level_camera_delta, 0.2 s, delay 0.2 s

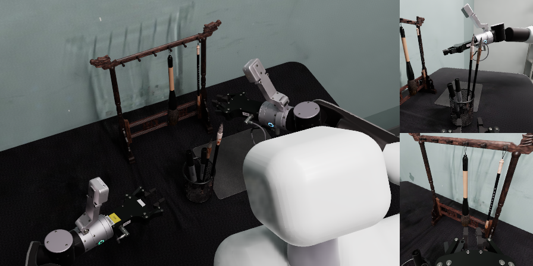R 44 955 912, -79 28 54, 56 -1 83, 13. L -113 1047 675, 76 16 63, 64 0 -77, 30. Camera 1179, 0 76 64, 100 1 0

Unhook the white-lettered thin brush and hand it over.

R485487539500517501499 L500500500500500500501
